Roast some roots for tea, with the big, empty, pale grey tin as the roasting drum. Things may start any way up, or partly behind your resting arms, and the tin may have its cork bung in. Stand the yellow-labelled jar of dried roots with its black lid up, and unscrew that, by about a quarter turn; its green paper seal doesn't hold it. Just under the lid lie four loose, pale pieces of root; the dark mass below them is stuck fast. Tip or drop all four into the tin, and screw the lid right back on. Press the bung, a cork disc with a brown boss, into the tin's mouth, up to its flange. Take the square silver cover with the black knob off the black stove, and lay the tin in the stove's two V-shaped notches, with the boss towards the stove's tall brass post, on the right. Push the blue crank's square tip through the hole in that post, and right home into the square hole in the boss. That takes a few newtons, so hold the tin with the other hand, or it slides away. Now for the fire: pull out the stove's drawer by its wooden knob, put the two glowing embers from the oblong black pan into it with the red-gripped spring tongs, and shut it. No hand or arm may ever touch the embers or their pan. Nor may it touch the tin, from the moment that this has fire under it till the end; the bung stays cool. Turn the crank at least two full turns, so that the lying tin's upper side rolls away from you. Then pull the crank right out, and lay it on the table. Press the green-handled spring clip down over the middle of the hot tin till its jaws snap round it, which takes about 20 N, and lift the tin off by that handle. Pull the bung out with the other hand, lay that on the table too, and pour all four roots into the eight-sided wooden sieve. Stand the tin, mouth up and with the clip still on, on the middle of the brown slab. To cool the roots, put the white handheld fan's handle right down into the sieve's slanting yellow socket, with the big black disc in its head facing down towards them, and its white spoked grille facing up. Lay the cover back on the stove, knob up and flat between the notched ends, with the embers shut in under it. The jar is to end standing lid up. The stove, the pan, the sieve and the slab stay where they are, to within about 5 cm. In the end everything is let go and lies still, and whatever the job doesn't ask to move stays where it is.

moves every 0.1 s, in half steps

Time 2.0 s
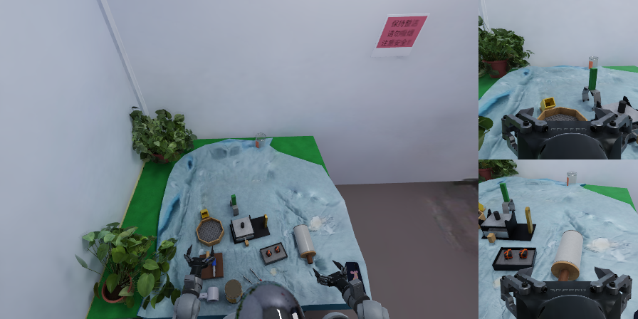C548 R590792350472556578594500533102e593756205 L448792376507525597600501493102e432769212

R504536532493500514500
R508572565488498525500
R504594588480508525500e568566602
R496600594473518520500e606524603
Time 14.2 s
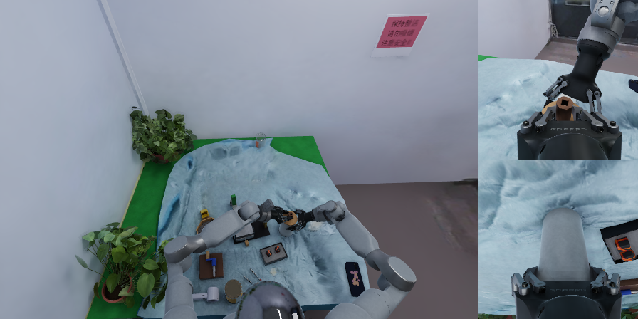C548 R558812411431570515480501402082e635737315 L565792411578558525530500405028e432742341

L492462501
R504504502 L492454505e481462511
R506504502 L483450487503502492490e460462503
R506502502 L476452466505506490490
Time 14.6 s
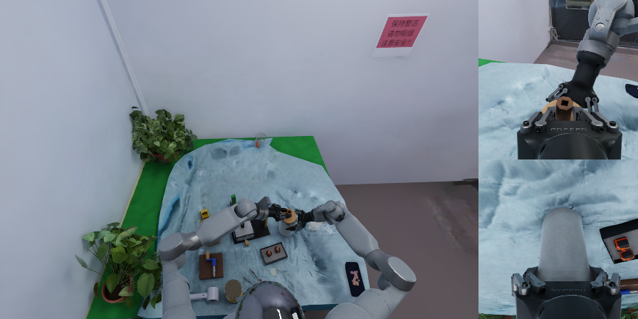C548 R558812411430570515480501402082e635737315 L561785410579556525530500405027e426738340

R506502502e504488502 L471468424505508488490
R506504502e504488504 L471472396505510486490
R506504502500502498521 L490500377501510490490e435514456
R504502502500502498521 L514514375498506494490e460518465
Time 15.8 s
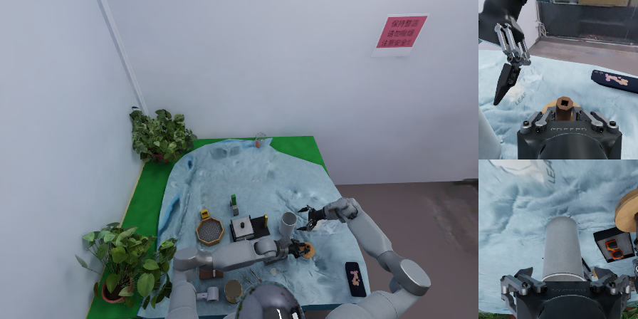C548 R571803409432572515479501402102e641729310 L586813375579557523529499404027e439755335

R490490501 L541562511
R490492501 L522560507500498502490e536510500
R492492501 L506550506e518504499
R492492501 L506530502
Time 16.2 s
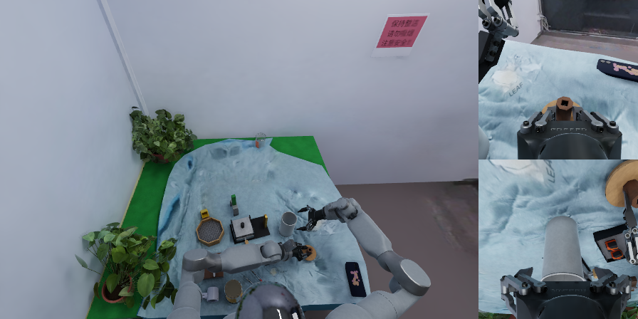C548 R570803409432572515479501402102e641729310 L590825377577558525530500405027e446757335

R492492501 L506512500
R494492502 L504508496
R496494502 L504502496500500498529
R498496502 L502502494500500498529
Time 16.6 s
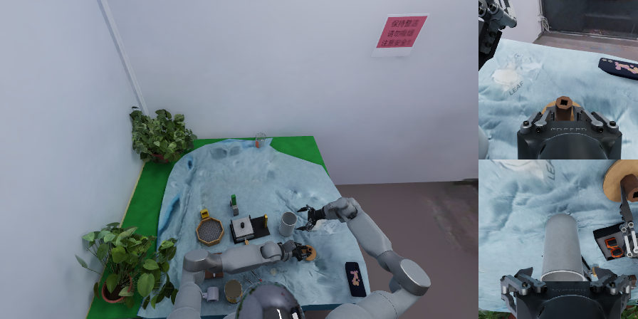C548 R569802409432572515479501402102e641729310 L590827377578558525530500405038e446758334

L502500494500500498524
L504494500500500498508
L476474492
L451454483
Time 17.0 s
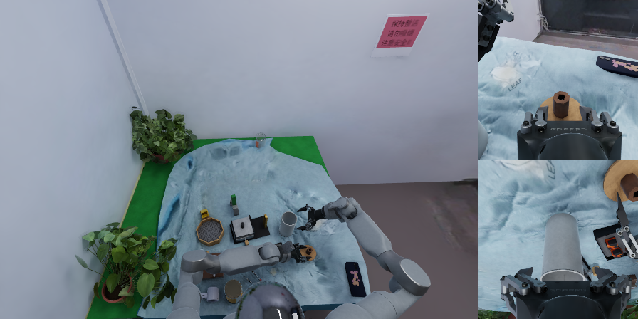C548 R569802409432572515479501402102e640729310 L588827375578558525530500405054e445758334

L435448476500504498500
L436452466500510498500
L416462459500514500500
L405466452500516500500
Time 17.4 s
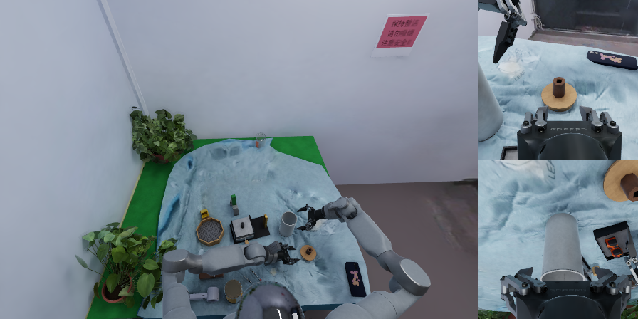C548 R569802409432572515479501402102e640729310 L568820369578559519524500403054e425751332

L405470450500516500508
L413468450500516498508
L419470455500516500513
L422472459502514500510
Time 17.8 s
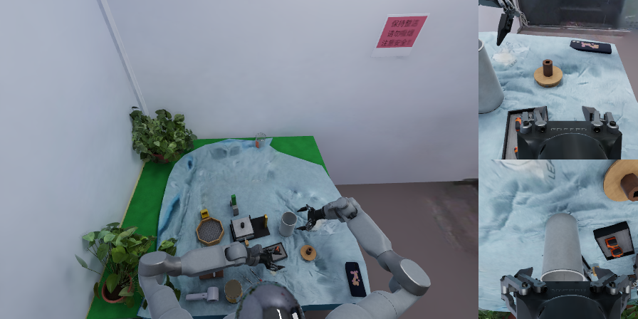C548 R569802409432572515479501402102e640729310 L549816360579561511514500401065e406742326

L422470459502514500512
L417474457500514502508
L418470459500514502512
L420472459500512500509e439466446
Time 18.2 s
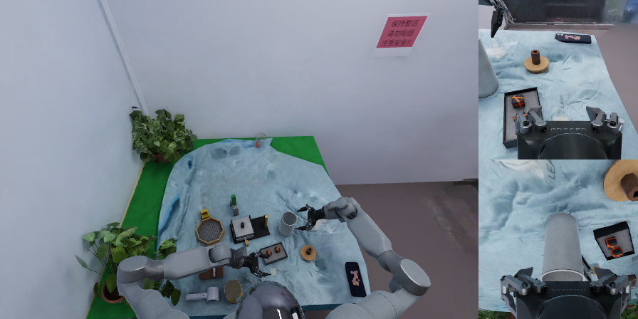C548 R569802409432572515479501402102e640729310 L530812352578562503504500400079e393733318

L420472459500512502512e442470440
L418472459500512502508
L420470459500514502511
L418474461500512504508
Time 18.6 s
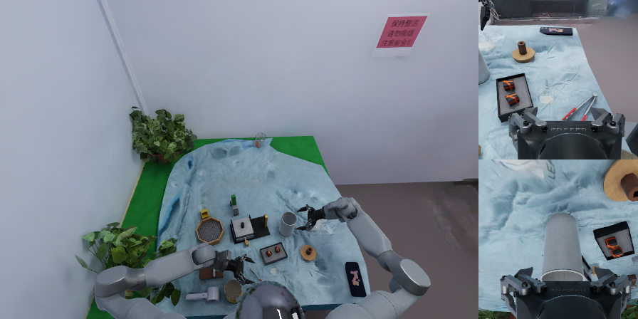C548 R569802409432572515479501402102e640729310 L512808343576565495495498400091e382725305

L418476461502512504512
L418478459502514504509
L407484454502514504506
L397490451502514506500e467468414
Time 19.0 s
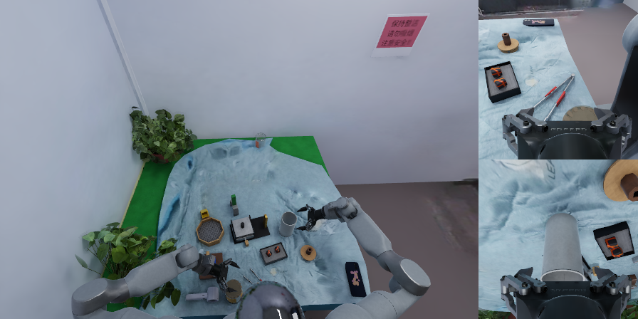C548 R569802409432572515479501402102e640729310 L492806334572568488485498401101e374717292

L405508456504514506500e477478426
L422520463506512504500
L457514479502506502500
L488502493
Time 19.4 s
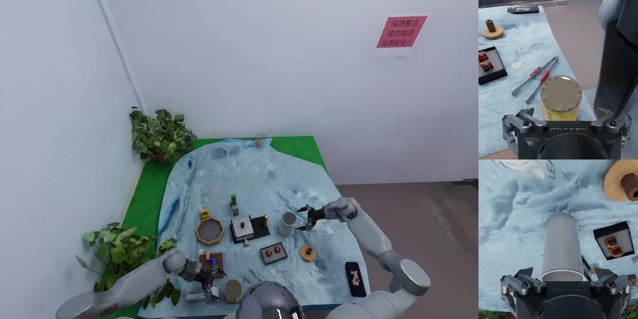C548 R569802409432572515479501402102e640729310 L478809328569571485479499402101e371713281

L506494500
L506494500
L506494500
L506494500
L506494500
L504496500
L502498500
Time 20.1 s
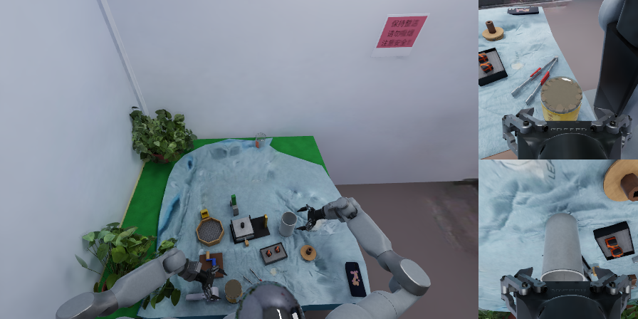C548 R569802409432572515479501402102e640729310 L479809328569571485479500402101e371714281

L502498500
hold
R473470486508486503500 L516512499
R446440473514472507500 L528526498
R420424461519460509500 L533534492
R413428454521454509500 L529534492
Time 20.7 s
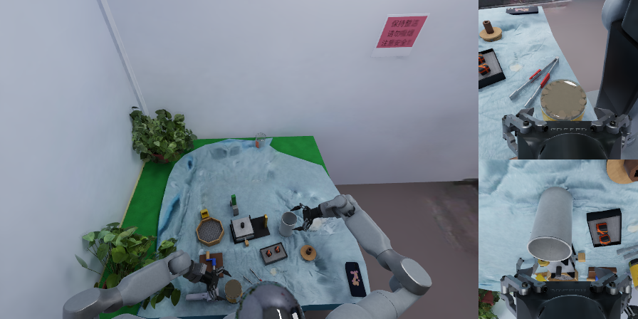C548 R557791402426567506501510401102e640728312 L484813327569570485479500402101e372717286

R401432446523450510500 L529532492
R399436446523450511500 L526532494
R397440443521448511500 L518524495
R399442444521450511500 L510516497
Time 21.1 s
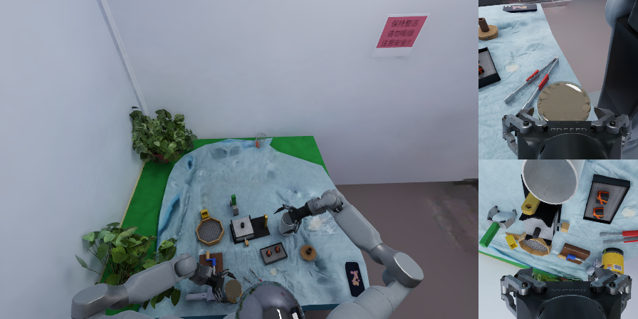C548 R537778391422561488535527410102e636728318 L489818326569570485479500402101e374720290

R399440444521450511500e467486552 L502508498502498500460
R401440442519448511500e460478560 L500504498500498500460
R411446444518450507500 L500502496500500500460
R419452451514454507500 L500502498500500500460
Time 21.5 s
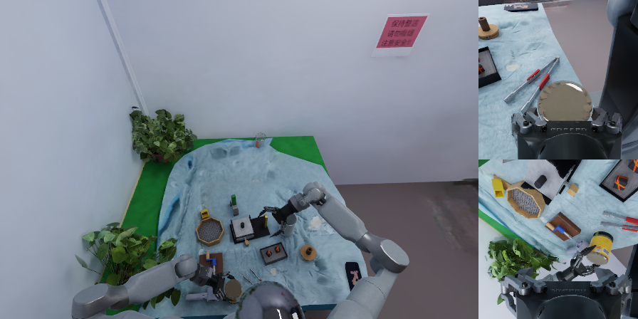C548 R520767380425558470559540430102e629726328 L490819326570570486479501402084e374720290

R454472473508474504500 L498502498500500502460
R486492497502494502500e493488512 L498502498500500502460
R506502504e506482500 L500472502502502500490
R506504504 L502442506
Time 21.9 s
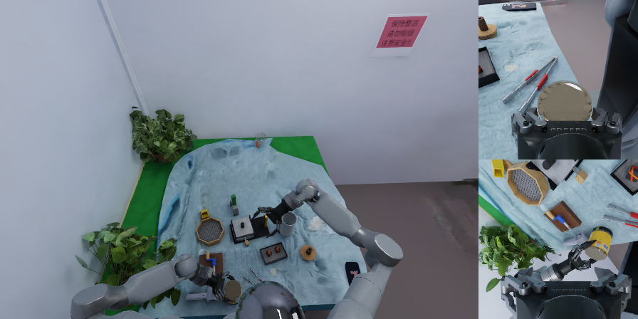C548 R514763376427558463566544438102e625724333 L489816326569571485479500402084e374719289

R504504502 L514424535522508493490
L524428558539516488490
Re506474502 L535422576551524487490
Re506470502 L540412591561528486490
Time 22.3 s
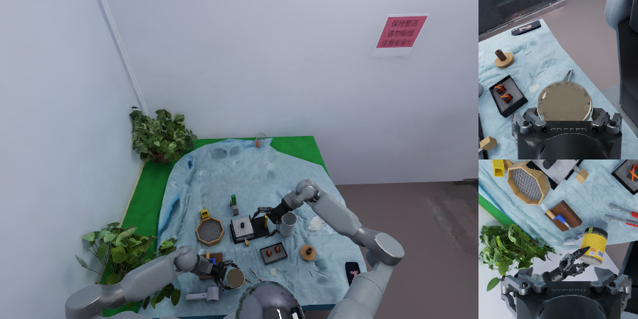C548 R513763376427557463565544438102e625722333 L494801338572569496467530411084e373717289

R506504502 L546404597565528484490e503508508
R502504502 L542406593563528484490e505512512
L542406591561528484490
Re504482500 L540408595561526486490
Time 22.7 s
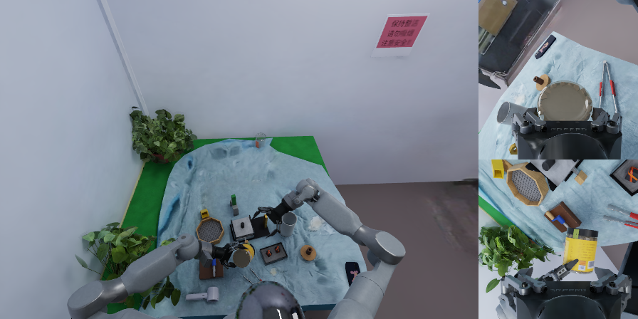C548 R514763377427557463565544438102e626720333 L503783357580559509456569443084e375718292

Re504478500 L536412590557524488490
R506504502 L533418580551522489490
R504502500 L517452547526510494490
L505480518506500498490
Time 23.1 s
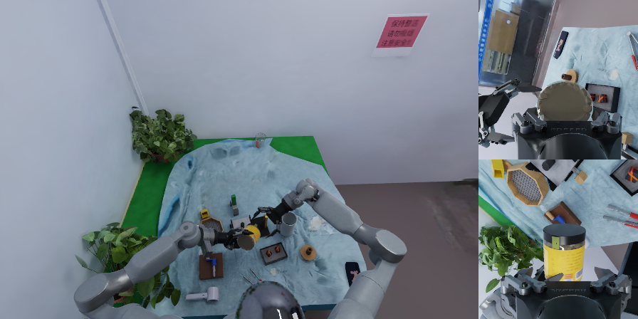C548 R514763377427558463566544438102e626717334 L508771370584552515455583469084e377719298

L500494502
L502492502
L502492502
L502494502
L502494502
L502494502
L502494502
L502494502
L502494502
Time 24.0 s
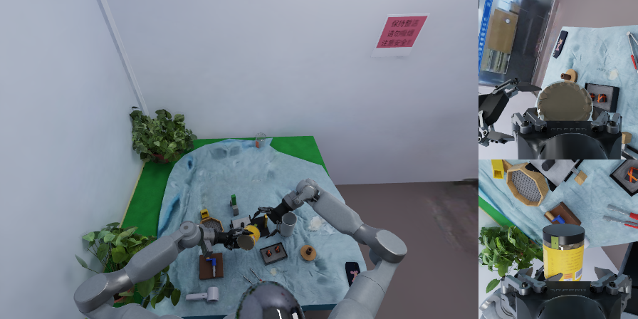C548 R514764377427558463565543438102e626717333 L508771370584552515454583468084e377719298

L502494502
L500496502
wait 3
R480516493
R467530486
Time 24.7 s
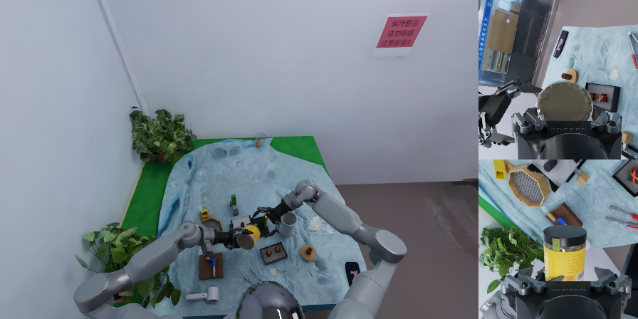C548 R512765377427558464565544438102e626718334 L508771370584552515455583469084e377719298

R471528482
R477522485
R477520489
R477522485
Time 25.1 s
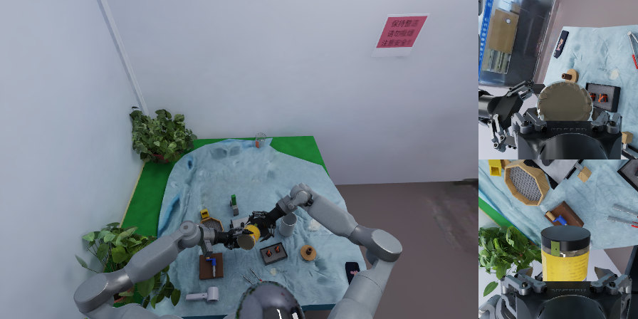C548 R507769374427558464565544438102e624720335 L508771370584552515455583469084e377719298

R487514489
R489512491
R488512493
R489512491e496496506
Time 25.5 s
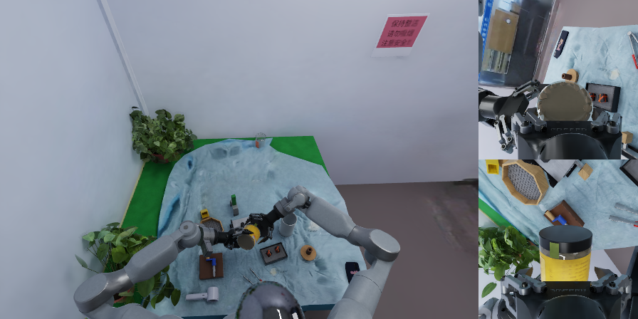C548 R504771373427558464565544438102e623720335 L508771370584552515455583469084e377719298

R489512491e496494506
R490508493
R490508493
R490508495
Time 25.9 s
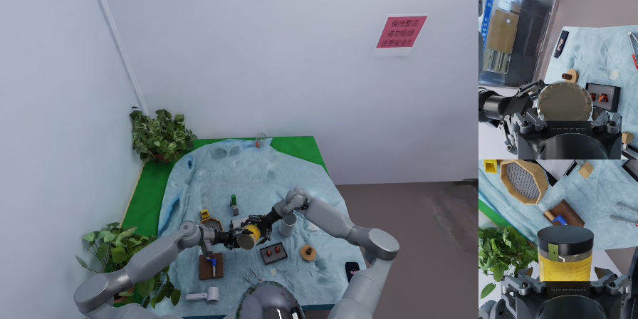C548 R503773372427558464565544438102e623720336 L508771370584552515455583469084e377719298

R494506496500500500460
R498504496498500500460
R500504498498500498460
R498502500498500500460
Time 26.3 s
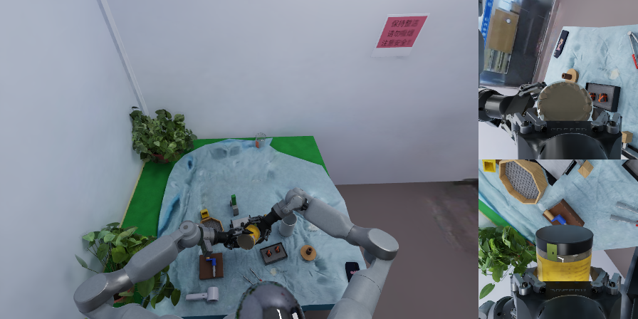C548 R502773371427558463566544438084e623720336 L508771370584552515455583468084e377719298

R498502500500500500460
R498502500500500500460
hold
L502500498502502500519
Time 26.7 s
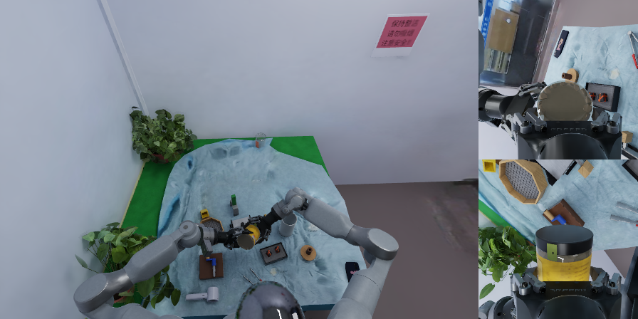C548 R502773371427558463566544438084e623720336 L508771370584552515455583469084e377719298

L500500498500502500519
L500500498500500498516
L498506500500500500506
L466492492
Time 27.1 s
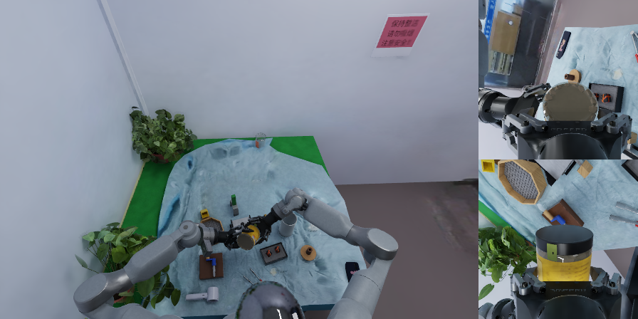C548 R502774371427558463566543438084e623721336 L507769369585550515456584470101e376718297

L437474488
R506504494482510501490 L453486487490496505500
R513512489462520502490 L487508477477494509500
R521524489456524501490 L499512482484498507500
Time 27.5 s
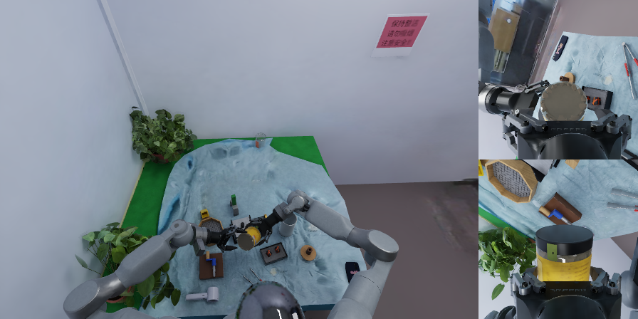C548 R503774369423550460559532426084e624723334 L501766366584554512454580462101e374715292

R523524489456524501490 L498510494
R525524488450528501490 L496510500
R527528486442532502490 L498510498
R529532484440532502490 L498510498
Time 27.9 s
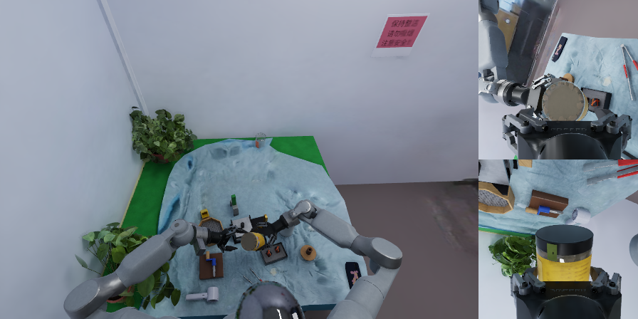C548 R507777367415535461543505410084e628727329 L501766366583554512454580461101e374715292

R529532484438532502490 L496510498
R527530484438532502490 L496510498
R529532482438532502490 L496510498
R529530480436532502490 L496510498
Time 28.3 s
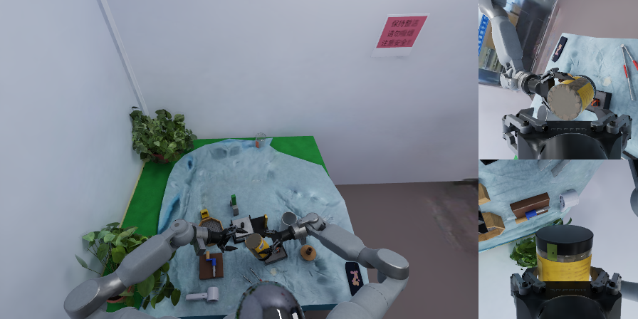C548 R512783365406517471521463409084e633732321 L501766366583554512454580461101e374715292

R529528478436530502490 L496510498
R527528478438528504490 L498506500
R527528478438528504490 L498504500
R530530476436528504490
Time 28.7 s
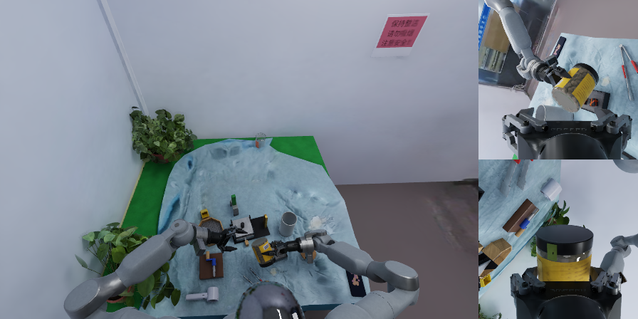C548 R518788363401505489504425434084e639734311 L501766366583555511453579461101e374715292

R530528476436528504490
R528528476436528504490e526502440
R528526474436526504490e524498439
R528522476435526506490
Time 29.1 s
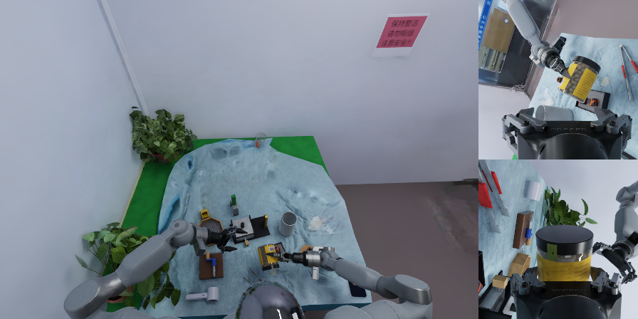C548 R525795360401502512496402482084e644734298 L501767366583555511453579461101e374715292

R529522478437526506490
R530524476435526506490
R528526474433526506490
R528522474435524508490
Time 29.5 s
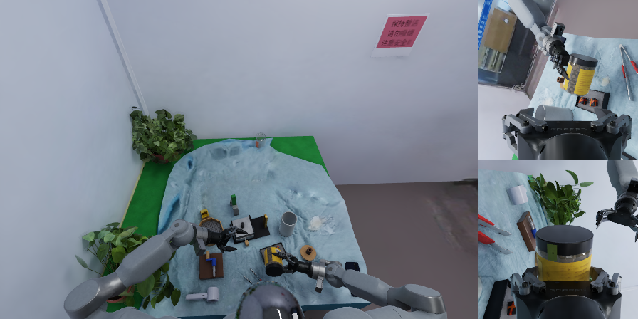C548 R531800358405508529500403525084e648730291 L500767366583555511453579461101e374715292

R530522474437524510490
R532524474437524510490
R530524472435522510490
R532524474435522512490 L543532487480494507500
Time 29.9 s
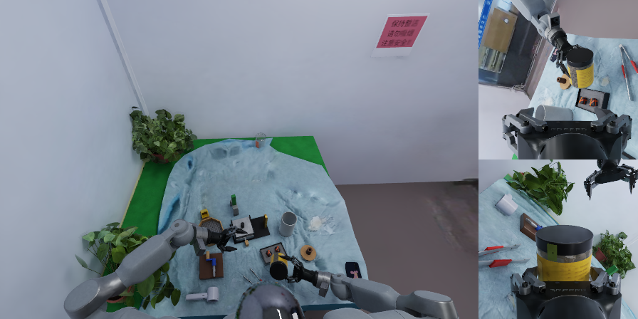C548 R539807353411520541517431570084e651723285 L502768366582556511453577457101e376716295

R534524476437522514490 L584564471459490513500
R540526474439522518490 L607570459451494515500
R542526477439522520490e506486474 L602568466451492517500e577558609
R548530475440518522490e503494478 L602568470453490517500e590562602
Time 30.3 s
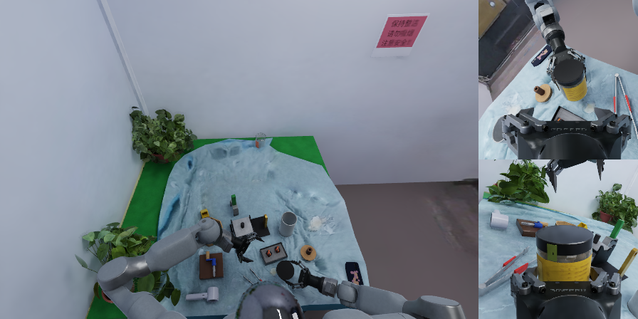C548 R546812350415528544535468588084e652719281 L520781359575566496449555434101e386724314

R552530475446518527490 L604568467451488517500
R539548486465512518490 L602572468451488519500
R523566487481506511490 L600574468451488521500
R506552492492502505490 L590568474455488519500
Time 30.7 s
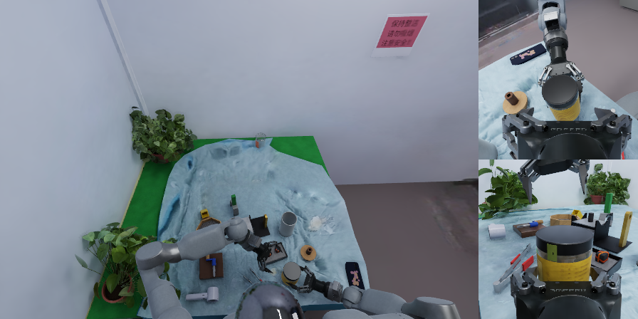C548 R554822346415528544546500589084e651723282 L544797349566570474451515414101e410735333

R504534494 L581560479461488518500e606550539
R502512498 L543536493479492511500e559532518
R498504498e499508490 L514510503494496502500
Re501504490 L497500510
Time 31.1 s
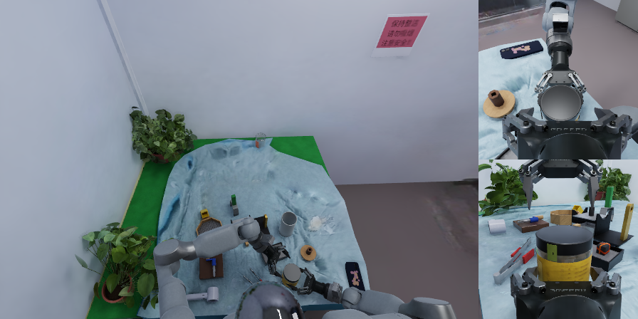C548 R554825346415528544546500589084e651726282 L552803346563571467454500411101e422741337

L500498506
L500498506
L498498506
L500498504
L500498504
L500498504
L500498504
L500498504
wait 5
R500502500 L512514493
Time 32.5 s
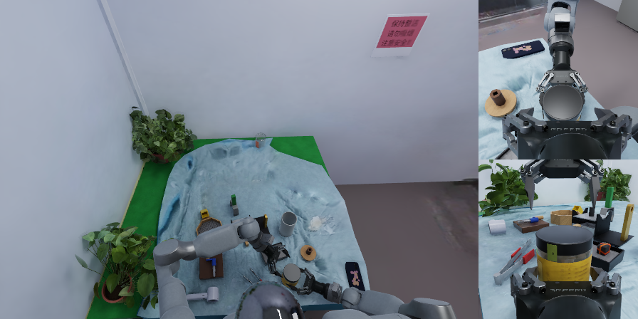C548 R554825346415528544546500589084e651726281 L552804347563570468454500411101e422741337

R500504500 L523526487
R502504500 L521526483
R504506500 L517522489
R502508498 L516520493
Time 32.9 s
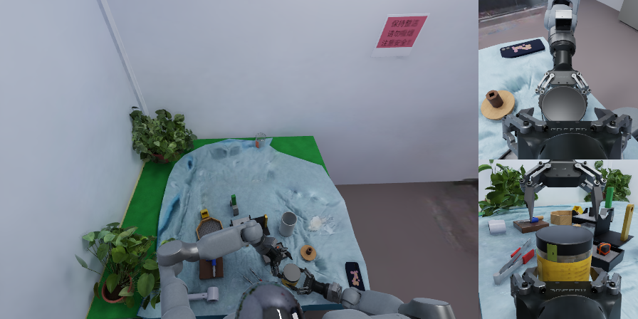C548 R554826346415528544546500589084e650727282 L556807346563570468455500411101e425743337

R502508498 L517518489
R502508498 L511512491
R502506496e501504486 L508510493
R504506496e501504484 L508510495e510494507
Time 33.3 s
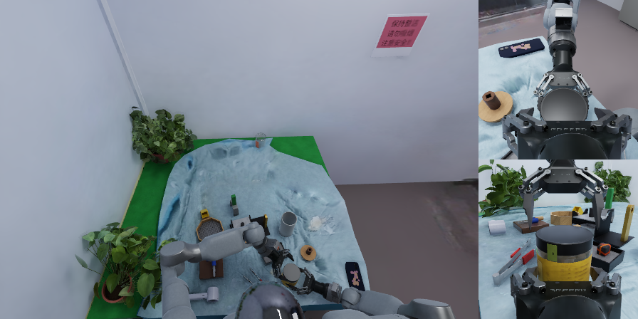C548 R553826346414527544546500589084e650728281 L558810344563570468455500411101e427745337

R504508496 L510512493e509492509
R504508496 L508510495
R504506498 L508508495
R504506498 L506504496
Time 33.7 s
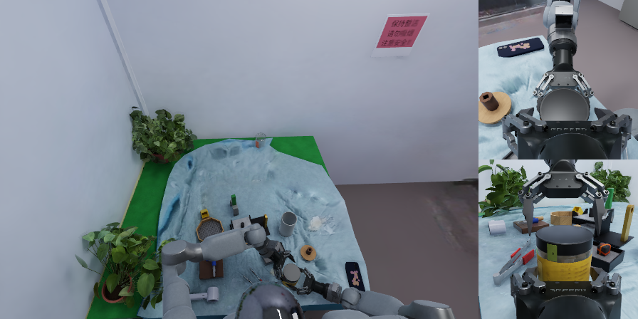C548 R553826346414527544546500589084e650728280 L560812344563570468455500411101e428744338

R504508498 L504504496500502500460
R504508498 L502504496500502500460
R504506498 L502502494500502502460
R502506496e501500488 L502502496500500502460
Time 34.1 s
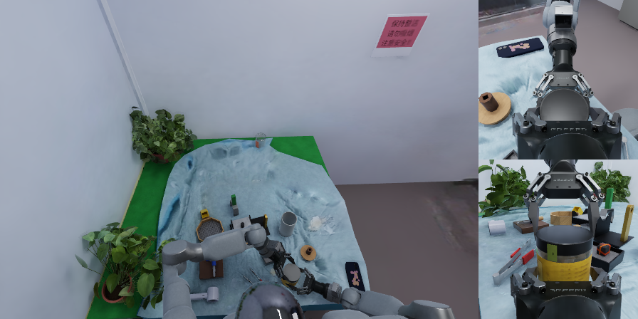C548 R554826346414527544546500589084e650728280 L560812344563571468454500411082e428744338

R502508496e501502488 L502502496500500500460
R502508496 L502502496500502500460
R502506496 L502502496
R502506496 L502502496
